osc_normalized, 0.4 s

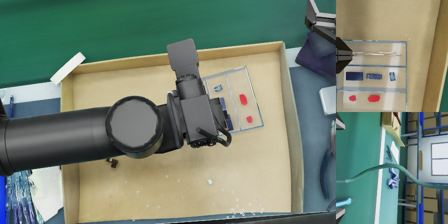R 464 -217 122, 95 16 -27, 17 -99 0, 107. L 251 46 54, 0 0 -100, 14 -99 0, 2. Camera 152 -16 854, 16 17 -97, -9 -98 -18

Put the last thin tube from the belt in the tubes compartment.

[0.000, 0.000, 0.000, 0.000, 0.000, 0.000, -1.00, -0.003, -0.003, -0.108, 0.000, 0.000, 0.000, 1.00]
